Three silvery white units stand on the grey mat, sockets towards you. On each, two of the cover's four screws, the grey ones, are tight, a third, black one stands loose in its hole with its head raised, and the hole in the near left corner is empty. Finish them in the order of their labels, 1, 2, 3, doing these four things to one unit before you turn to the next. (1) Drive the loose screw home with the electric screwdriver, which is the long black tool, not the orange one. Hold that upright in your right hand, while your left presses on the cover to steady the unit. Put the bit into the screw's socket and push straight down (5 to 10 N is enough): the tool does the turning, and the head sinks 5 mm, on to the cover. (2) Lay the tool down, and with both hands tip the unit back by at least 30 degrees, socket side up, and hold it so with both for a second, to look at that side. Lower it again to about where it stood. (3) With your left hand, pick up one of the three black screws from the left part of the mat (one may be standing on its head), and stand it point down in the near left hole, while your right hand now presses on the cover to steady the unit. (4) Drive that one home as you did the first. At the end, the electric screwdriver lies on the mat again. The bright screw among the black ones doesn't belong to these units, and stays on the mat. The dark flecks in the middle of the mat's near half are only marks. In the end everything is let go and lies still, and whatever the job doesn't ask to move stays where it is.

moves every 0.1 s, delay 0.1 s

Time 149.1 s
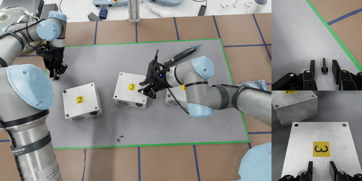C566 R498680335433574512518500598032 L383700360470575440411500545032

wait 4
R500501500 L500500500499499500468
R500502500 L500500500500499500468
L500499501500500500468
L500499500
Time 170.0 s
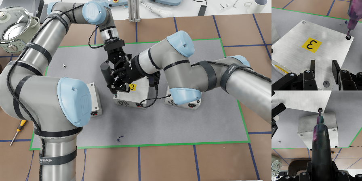C566 R469647326425566498503500400035 L479680347527559423406500467032

R559488547510491469490 L487476498
R575493559513489460490 L479475496
R586495567514487455490 L472475494
R593498572514486451490 L465474491
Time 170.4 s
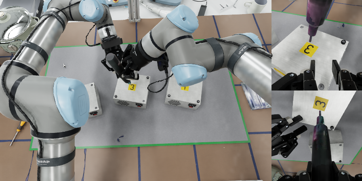C566 R481644336442581499510507401035 L476676347527559423406500467032

R597498575514486450490 L460472490
R598503576515486449490 L456470488
R597508576515486449490 L453469488
R592524573514486451490 L452469487
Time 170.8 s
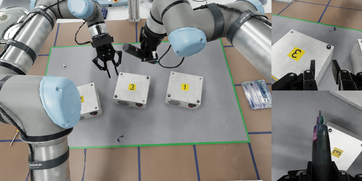C566 R507645356485599507527511405035 L466669344527559423406500467032

R588538571513487453490 L452469487
R579556565512488457490 L454470488
R572570560512489461490 L456471488
R564582553511490465490 L460473489
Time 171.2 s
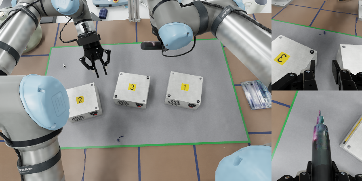C566 R528656374521596519541508409035 L455662341527559423406500467032

R559591547509491468490 L463475490
R553593542508492471490 L467478491
R549592538508493474490 L471480492
R539584530506494479490 L475483493
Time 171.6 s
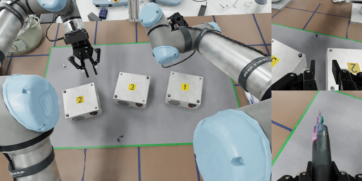C566 R542677385544586528550503413035 L446657339527559423406500467032

R531576523505496484490 L479484494
R520561514503497489490 L483487495
R512548508502498493490 L486489496
R507532504501499496490 L490492497
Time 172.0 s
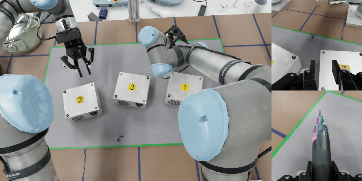C566 R549695391553578533553500415035 L442654337527559423406500467032

R504520502 L494494498
R502511501 L496495499
R501505500 L498496500
R500502500 L498496500
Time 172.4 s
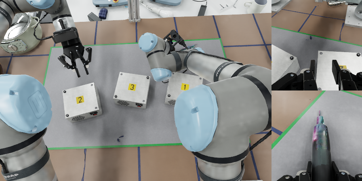C566 R550699391554577533553499415035 L441654337527559423406500467032

L499497500
L499497500
hold
hold
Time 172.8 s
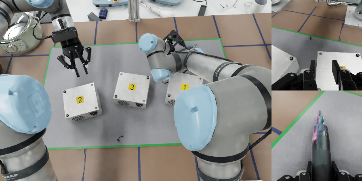C566 R550700391554577534553499415035 L440653337527559424406500467032

hold
hold
R500500500500500500540 L500501500500500500540
R500500500500500500540 L500501500500500500540
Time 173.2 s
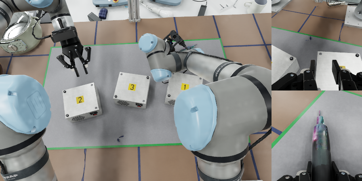C566 R550700391554577534553499415035 L440653337527559424406500467032

R500500500500500500540 L500501500500500500540
R500500500500500500540 L500501500500500500540
R500500500500500500540 L500501500500500500540
R500499500500500500528 L500501500500500500523
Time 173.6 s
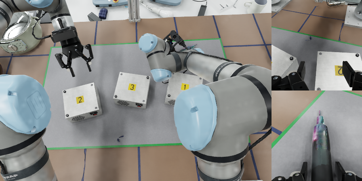C566 R550700391554577534553499415064 L440653337527559424406500467072

R500499500500500500514 L500501500500500500516
L500501500500500500515
hold
hold
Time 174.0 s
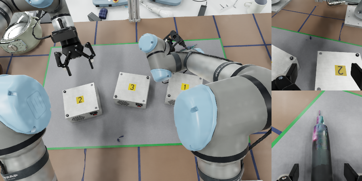C566 R550700391554577533553499415078 L440653337527559424406500467088

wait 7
R500493500
R500485500
R502465500
R503447500
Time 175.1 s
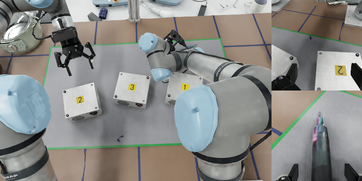C566 R550698391554577533553499415079 L440653337527559424406500467088

R510431500
R516420501
R520422501
R522427501
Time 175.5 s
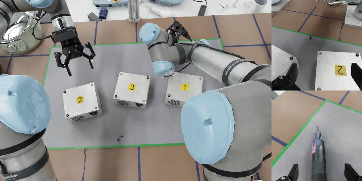C566 R552681391554577533553499415079 L440653337527559424406500467088

R519441501
R516453501
R511469501
R507481501
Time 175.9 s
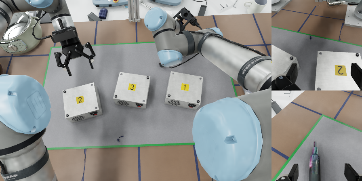C566 R557667391554577533553499415079 L440653337527559424406500467088

R504489501
R502494501
R501497501
hold
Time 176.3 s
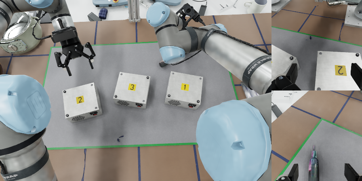C566 R558665391554577533553499415079 L440653337527559424406500467088

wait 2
R499502500
R499502499
R499502499
R500502499
R500502499
R500502499
hold
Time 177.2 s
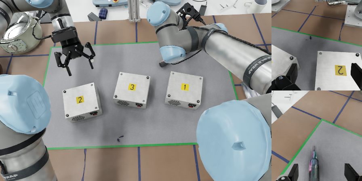C566 R558664391554577534553499415079 L440653337527559424406500467088

hold
hold
hold
hold
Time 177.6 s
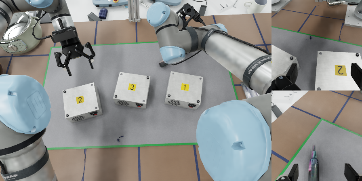C566 R558665391554577534553499415079 L440653337527559424406500467088

hold
hold
hold
hold
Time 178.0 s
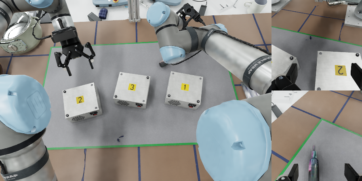C566 R558665391554577534553499415079 L440653337527559424406500467088

hold
hold
hold
hold
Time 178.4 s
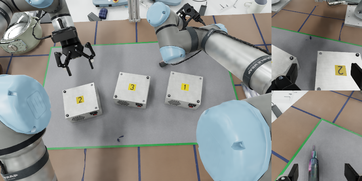C566 R558665391554577533553499415079 L440653337527559424406500467088

hold
hold
hold
hold
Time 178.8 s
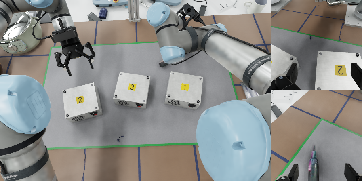C566 R558665391554577533553499415079 L440653337527559424406500467088

done
